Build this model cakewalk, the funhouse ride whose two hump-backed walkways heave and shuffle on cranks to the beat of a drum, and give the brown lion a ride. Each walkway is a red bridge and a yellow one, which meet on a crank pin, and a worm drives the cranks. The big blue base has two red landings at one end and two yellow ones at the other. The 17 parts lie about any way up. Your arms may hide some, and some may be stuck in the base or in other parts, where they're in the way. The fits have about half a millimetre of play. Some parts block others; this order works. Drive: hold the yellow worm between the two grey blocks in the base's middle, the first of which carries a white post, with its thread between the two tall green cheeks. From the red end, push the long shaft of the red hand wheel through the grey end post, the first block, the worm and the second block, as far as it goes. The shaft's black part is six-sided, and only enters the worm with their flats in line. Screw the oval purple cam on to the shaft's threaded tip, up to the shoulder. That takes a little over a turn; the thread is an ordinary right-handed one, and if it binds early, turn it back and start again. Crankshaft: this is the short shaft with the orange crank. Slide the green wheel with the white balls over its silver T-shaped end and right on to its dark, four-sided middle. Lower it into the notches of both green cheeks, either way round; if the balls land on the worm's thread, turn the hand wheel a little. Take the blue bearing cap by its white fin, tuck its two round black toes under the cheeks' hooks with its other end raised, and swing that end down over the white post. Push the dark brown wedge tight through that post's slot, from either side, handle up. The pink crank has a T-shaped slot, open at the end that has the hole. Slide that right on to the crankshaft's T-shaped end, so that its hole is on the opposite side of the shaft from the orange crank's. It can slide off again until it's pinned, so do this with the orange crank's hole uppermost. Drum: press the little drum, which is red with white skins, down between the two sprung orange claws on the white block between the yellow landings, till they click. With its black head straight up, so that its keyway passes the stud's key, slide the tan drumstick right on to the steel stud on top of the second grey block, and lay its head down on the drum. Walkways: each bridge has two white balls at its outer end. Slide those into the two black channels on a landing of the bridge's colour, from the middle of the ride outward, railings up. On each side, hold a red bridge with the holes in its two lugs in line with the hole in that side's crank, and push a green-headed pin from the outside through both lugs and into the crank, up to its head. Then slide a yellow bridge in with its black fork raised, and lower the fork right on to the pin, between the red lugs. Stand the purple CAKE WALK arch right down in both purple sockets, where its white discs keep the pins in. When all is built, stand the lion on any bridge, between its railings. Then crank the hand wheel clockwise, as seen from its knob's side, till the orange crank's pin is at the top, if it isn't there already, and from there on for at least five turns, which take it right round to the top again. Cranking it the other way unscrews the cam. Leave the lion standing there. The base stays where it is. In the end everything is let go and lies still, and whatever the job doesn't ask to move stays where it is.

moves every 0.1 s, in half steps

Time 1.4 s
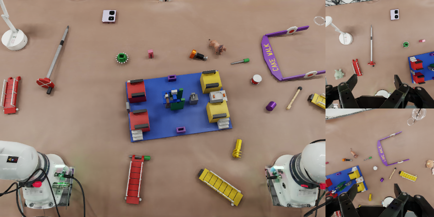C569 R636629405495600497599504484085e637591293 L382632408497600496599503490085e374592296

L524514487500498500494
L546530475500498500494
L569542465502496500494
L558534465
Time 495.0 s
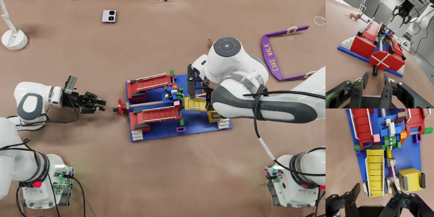C569 R545716342503600500501500600074e622590274 L432745345593535492512449415038e291673281

R502552500
R500560500
R496558503
R491556504
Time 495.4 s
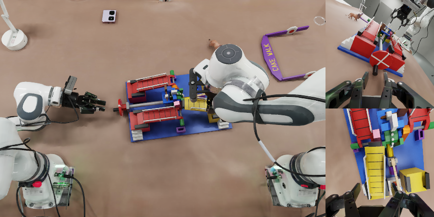C569 R547722341503600501502499600074e622590275 L432745345593536492512449415038e291673281

R489546506
R487542505
R489538504
R489536504
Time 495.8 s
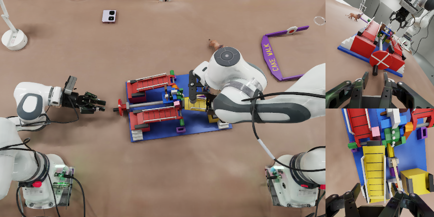C569 R547725342503600501502499600074e621591279 L432745345593535492512449415038e291673281

R489536504
R489538504
R489536504
R490536502
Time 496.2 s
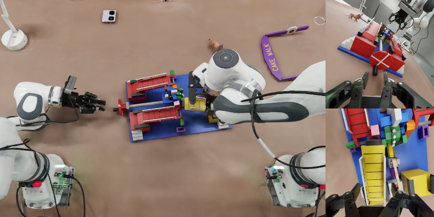C569 R547728342503600501502499600074e621591281 L432744345593535492512448415038e291673281

R490530502
R490526502
R489522504
R489520504
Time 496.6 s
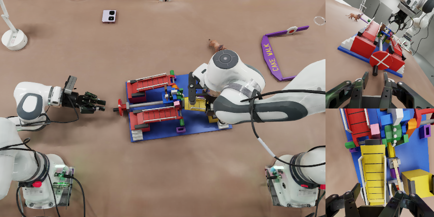C569 R547729342503600501502499600074e620591282 L432744345593535492512448415038e291673281

R489520504
R488520502
R488520502
R488518502
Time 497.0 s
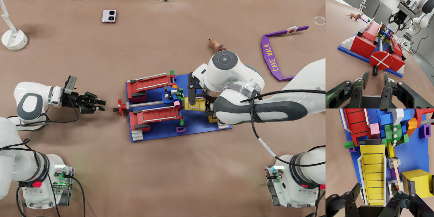C569 R547730342503600501502499600074e620591283 L432744345593535492512448415038e291673281

R490516502
R490512502
R490512502
R490512502
R490512502
R490512502
R490512502
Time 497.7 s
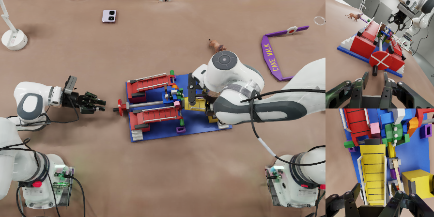C569 R547730342503600501502499600074e620591284 L432744345593535491512448415038e291673281

R488510502
R488506502
R491502504
R494500503
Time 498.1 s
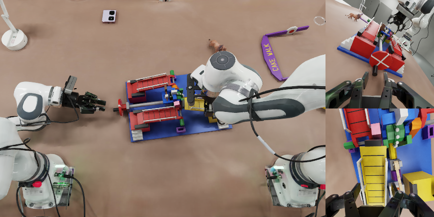C569 R546732342503600500501500600074e620592286 L432744345593535491512448415038e291673281

R497498505
R497498505
R497498505
R497498505
R496498503
R498498502
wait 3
R498498498500502502500
R497498496
R497498494
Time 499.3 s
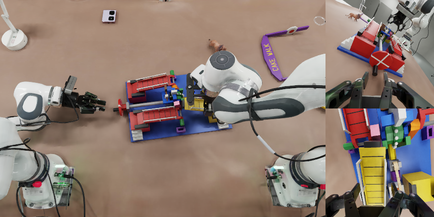C569 R545731342503600500501500600074e619592287 L432744345593535491512448415038e291673281

R497498493498502502500
R497498493498502502460
R497498493498502502460
R497498493498502502460
